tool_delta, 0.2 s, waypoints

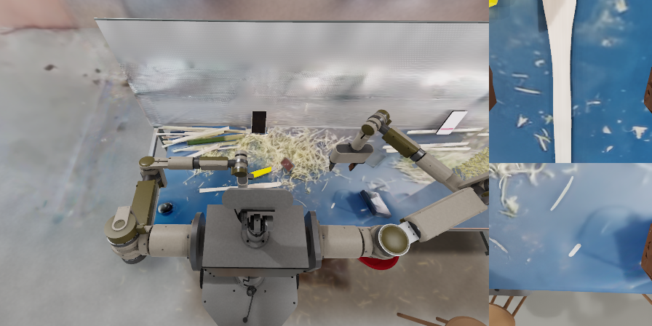R 438 1031 530, 0 100 0, 100 0 2, 84. L -12 1185 516, 1 100 0, 9 0 -100, 84. Camera 1248, 0 88 47, 100 0 0

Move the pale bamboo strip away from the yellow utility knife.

R500498497 L499500502500500500500
